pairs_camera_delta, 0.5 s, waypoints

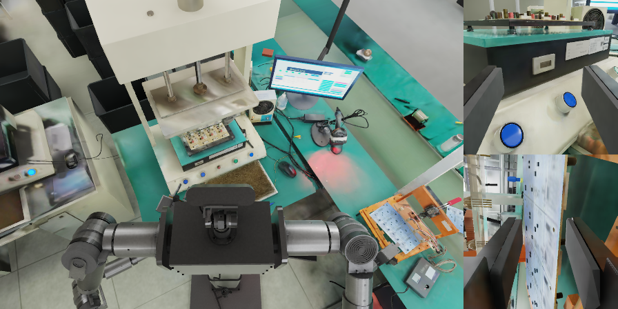R 753 424 1255, 84 -28 47, -19 66 73, 23. L -241 168 1373, 35 -85 39, 94 31 -16, 40. Camera 1401, 1 -48 -88

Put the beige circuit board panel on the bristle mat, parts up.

R: position x=+5 y=-1 z=+11 rotation rx=+0.0 ry=-0.6 rz=+0.2 grip=-1 | L: rotation rx=+0.0 ry=-0.1 rz=+0.0 grip=-1
